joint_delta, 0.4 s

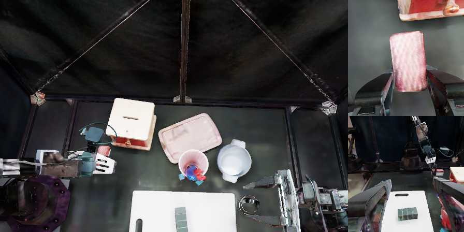R joints 3 -56 69 0 -14 -1, -12 -173 309, -4 100 0, 100 4 0, 61. L joints 19 -19 58 34 43 -83, 148 270 70, 39 -8 -92, -17 -98 2, 35. Camera -151 2 1050, 45 2 -90, 4 -100 0

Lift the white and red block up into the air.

L423423478473477636465
